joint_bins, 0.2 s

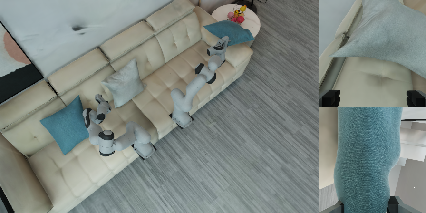R joints 85 -54 -149 -68 -142 142 67, 204 -1116 728, -13 -99 -10, 19 -12 97, 36. L joints -78 -53 103 -137 119 190 62, 501 288 702, 74 -49 -47, -61 -17 -78, 78. Camera -700 583 2792, 34 -28 -90, -64 -77 0

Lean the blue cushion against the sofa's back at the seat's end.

123 155 136 99 154 120 106 0 128 128 128 128 128 128 128 255
